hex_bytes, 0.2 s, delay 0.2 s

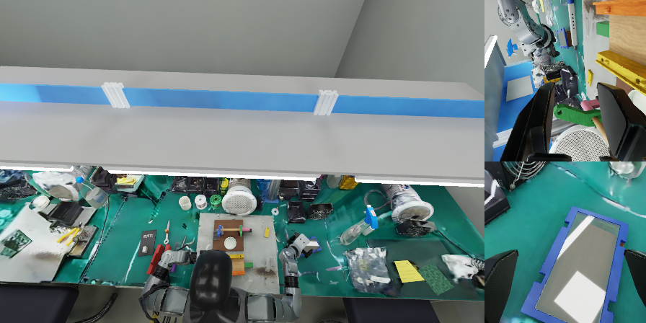R 343 1028 324, 71 49 50, 59 -4 -80, 81. L -81 961 232, 95 32 5, -32 94 15, 33. Camera 1090, 2 76 64, 100 -2 0

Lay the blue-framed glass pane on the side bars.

7668267AB6D48368D40167C57F773693A6D261C969
